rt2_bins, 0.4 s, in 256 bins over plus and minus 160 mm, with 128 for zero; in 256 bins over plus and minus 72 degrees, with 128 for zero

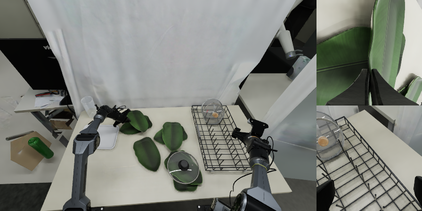R 302 -497 273, 64 -41 -65, -54 -84 0, 100. L 566 175 73, 32 -54 -78, 38 -68 63, 3. Camera -98 -7 913, 70 -3 -72, -2 -100 3

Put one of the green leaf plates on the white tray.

0 128 128 128 128 128 128 0 123 128 163 128 128 128 255
